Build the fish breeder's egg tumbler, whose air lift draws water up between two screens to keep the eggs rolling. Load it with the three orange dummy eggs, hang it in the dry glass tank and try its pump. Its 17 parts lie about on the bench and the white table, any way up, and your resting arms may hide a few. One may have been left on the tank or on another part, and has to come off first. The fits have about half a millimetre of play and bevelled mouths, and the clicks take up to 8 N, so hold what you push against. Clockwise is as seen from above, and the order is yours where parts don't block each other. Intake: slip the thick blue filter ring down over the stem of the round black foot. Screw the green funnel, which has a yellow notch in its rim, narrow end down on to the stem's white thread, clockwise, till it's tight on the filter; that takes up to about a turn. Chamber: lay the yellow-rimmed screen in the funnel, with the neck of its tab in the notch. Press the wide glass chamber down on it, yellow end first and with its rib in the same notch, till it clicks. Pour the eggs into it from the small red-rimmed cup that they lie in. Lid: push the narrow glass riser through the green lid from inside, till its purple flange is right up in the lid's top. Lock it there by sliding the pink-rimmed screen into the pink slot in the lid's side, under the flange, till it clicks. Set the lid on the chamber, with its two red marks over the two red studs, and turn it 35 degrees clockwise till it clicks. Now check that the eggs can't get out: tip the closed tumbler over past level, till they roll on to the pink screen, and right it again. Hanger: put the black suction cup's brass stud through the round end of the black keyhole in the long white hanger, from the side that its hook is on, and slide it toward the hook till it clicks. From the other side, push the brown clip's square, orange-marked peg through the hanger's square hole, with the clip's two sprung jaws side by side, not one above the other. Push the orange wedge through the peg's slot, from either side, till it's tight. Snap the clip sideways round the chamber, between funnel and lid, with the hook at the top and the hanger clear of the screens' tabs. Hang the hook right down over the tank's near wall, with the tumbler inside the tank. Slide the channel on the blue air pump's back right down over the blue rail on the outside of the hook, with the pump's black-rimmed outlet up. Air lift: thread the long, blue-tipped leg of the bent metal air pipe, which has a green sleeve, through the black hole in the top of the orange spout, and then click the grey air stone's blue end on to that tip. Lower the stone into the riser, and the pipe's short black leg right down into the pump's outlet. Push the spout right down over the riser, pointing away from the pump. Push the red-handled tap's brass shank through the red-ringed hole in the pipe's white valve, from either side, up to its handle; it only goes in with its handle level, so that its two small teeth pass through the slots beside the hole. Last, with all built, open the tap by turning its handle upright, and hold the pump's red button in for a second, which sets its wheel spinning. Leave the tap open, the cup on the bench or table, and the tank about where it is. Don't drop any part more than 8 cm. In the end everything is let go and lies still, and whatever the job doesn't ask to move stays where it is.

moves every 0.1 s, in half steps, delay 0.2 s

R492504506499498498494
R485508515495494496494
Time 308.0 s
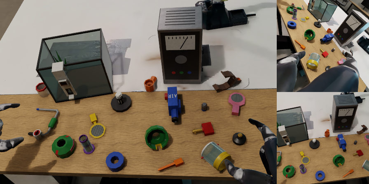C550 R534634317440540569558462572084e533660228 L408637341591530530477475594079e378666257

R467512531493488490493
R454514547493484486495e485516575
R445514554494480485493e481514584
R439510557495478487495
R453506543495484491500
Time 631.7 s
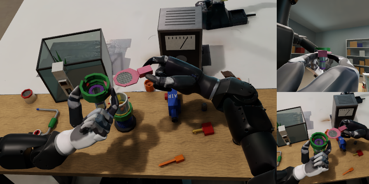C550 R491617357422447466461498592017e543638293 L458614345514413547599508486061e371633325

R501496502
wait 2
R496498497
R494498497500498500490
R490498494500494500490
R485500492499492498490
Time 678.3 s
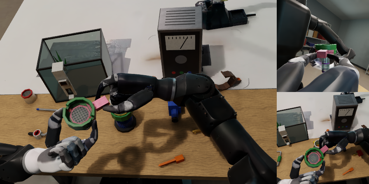C550 R467617339434471430434477572017e537636300 L451616330538424553590516459061e356627319

R495500494 L498504505
R495500494 L498504505
R495500494 L500504504
R495500494 L500502504
R495500494 L500502504
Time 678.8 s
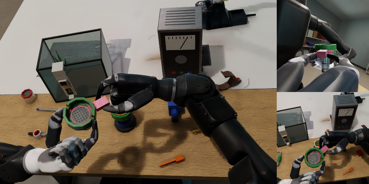C550 R467617339434471431434478572017e537636300 L451616330538424552590517459061e357626321

R495500494 L500502504
R495498494 L500502504
R495498496 L498502505
R495500494 L498502505
R495500494 L500502504
R495500494 L500502504
R498500496 L499502503
R502500499501500502490 L500500500
R504500500
R507500501 Le508482519
R505500502 Le508482519
R504498500
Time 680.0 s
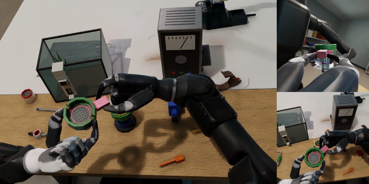C550 R467617339434470431434478572017e537636300 L451617331538424553590517460061e357625322

R504498500
hold
hold
hold
hold
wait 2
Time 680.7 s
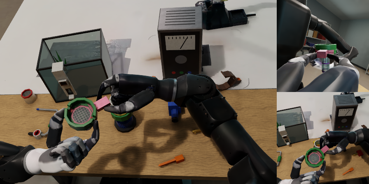C550 R467617339435471430434477572017e536636300 L451617330539424553590517459061e358623323

hold
L498500501500502500517
L498500501500502500517
L498500501500500500513
hold
L503500496
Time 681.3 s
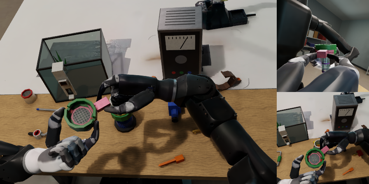C550 R467617339435470430433477571017e536636300 L451617331538424553590517459067e357623324

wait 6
L497504495
L492508489
L488512481
L487514480e496496500
L486512482e498490505
L490510485
